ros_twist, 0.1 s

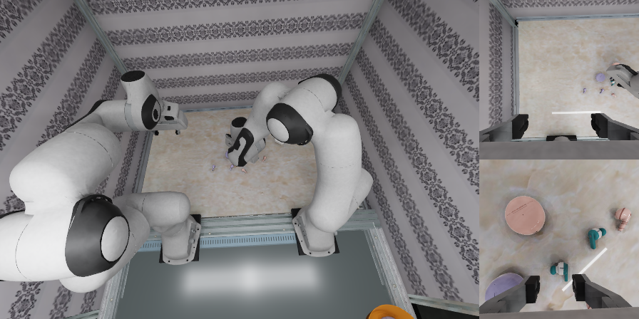R 367 1 39, -1 0 -100, -68 -74 0, 37. L 333 309 328, 2 1 -100, -2 -100 -1, 78. Camera -191 -2 981, 49 1 -87, -5 -100 -5

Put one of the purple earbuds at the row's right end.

right_twist: {linear: {x: -0.058, y: 0.091, z: -0.006}, angular: {x: 0.00, y: -0.04, z: 0.45}}
right_gripper: {position: 0.038}
left_twist: {linear: {x: 0.000, y: 0.000, z: 0.000}, angular: {x: 0.00, y: 0.00, z: 0.00}}
left_gripper: {position: 0.078}
